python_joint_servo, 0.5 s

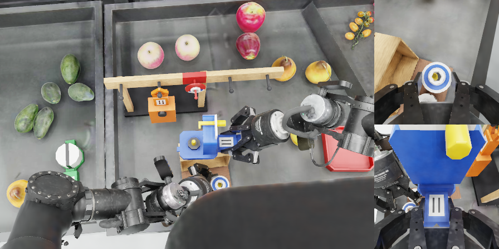R joints 71 -21 -22 68 61 1 -30, 344 -52 209, 0 62 -79, 100 0 0, 39. L joints -43 -2 12 -67 -62 18 -14, 261 -40 80, 25 -50 -83, -91 -41 -3, 52. Camera 101 48 1053, 33 0 -94, -1 -100 0
right.servo_j([1.231, -0.358, -0.378, 1.193, 1.071, 0.019, -0.517])
right.gripper.move(0.039)
left.servo_j([-0.749, -0.036, 0.201, -1.178, -1.076, 0.310, -0.248])
left.gripper.move(0.052)

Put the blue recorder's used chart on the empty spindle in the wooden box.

right.gripper.move(0.000)
left.servo_j([-0.739, -0.069, 0.190, -1.079, -1.061, 0.283, -0.171])
left.gripper.move(0.046)
